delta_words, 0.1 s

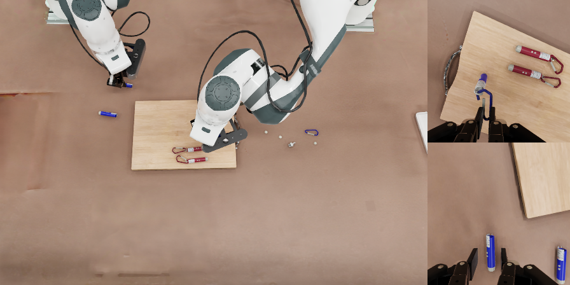R -297 982 549, 0 100 0, -21 1 -98, 34. L -3 922 370, -7 98 19, -93 0 -36, 12. Camera 1030, 0 95 32, 100 0 0

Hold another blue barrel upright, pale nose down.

R down 1 near 1 tipaway 0 close 1 L left 11 down 7 near 1 ccw 1 close 12
